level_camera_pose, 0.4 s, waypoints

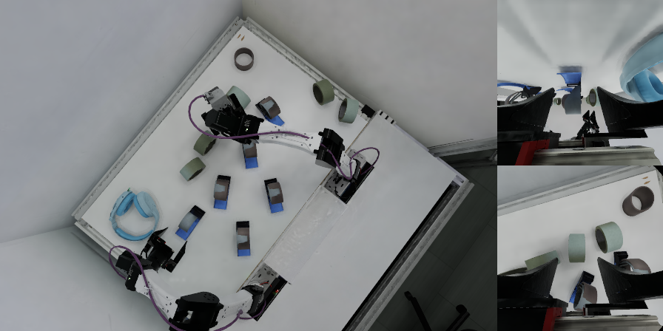R -90 1029 261, -40 70 59, 82 -1 57, 87. L -288 1129 -212, 21 93 29, -82 0 57, 91. Camera 1184, 1 100 7, 100 -1 0
R478757315460570559582499557087 L428782197521593529418500557091

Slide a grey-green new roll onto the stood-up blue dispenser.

R477759315460570559582499557086 L430783197520594529418500558092
